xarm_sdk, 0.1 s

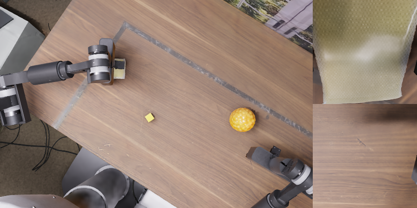R 483 -427 117, -1 0 -100, 2 -100 0, 80. L 491 183 28, -1 -1 -100, -87 -49 1, 80. Camera 380 -90 1384, 6 5 -100, 53 -85 -1
right.set_servo_cartesian([482.6, -427.1, 117.2, 180.0, 0.7, 0.9])
right.set_gripper_position(850)
left.set_servo_cartesian([491.4, 183.4, 28.3, 179.5, -0.2, -60.8])
left.set_gripper_position(850)

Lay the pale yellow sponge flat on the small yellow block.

right.set_servo_cartesian([482.3, -427.1, 116.9, 180.0, 0.7, 0.9])
right.set_gripper_position(843)
left.set_servo_cartesian([491.4, 183.2, 24.5, 179.5, 0.0, -60.7])
left.set_gripper_position(843)
